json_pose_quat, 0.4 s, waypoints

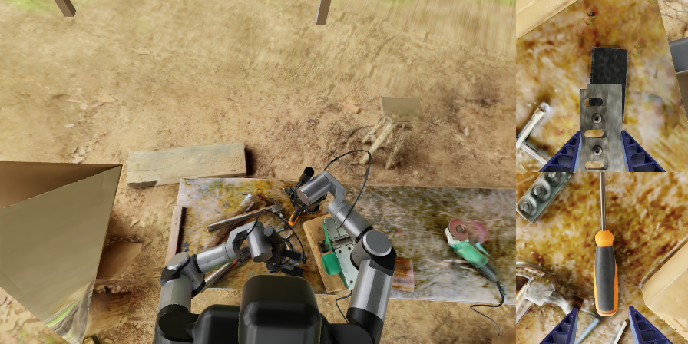R 488 -147 100, 13 5 -99, -48 -87 -11, 44. L 268 -82 75, -11 -42 -90, -97 24 1, 35. Camera 73 20 1327, 43 1 -91, 4 -100 1
{"right": {"position": [0.488, -0.147, 0.100], "rotation": [0.040, -0.966, 0.249, -0.056], "gripper": 0.044}, "left": {"position": [0.268, -0.082, 0.075], "rotation": [0.177, 0.603, -0.766, 0.134], "gripper": 0.035}}

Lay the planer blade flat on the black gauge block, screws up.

{"right": {"position": [0.489, -0.148, 0.100], "rotation": [0.041, -0.965, 0.251, -0.057]}, "left": {"position": [0.262, -0.090, 0.074], "rotation": [0.178, 0.573, -0.790, 0.127], "gripper": 0.000}}
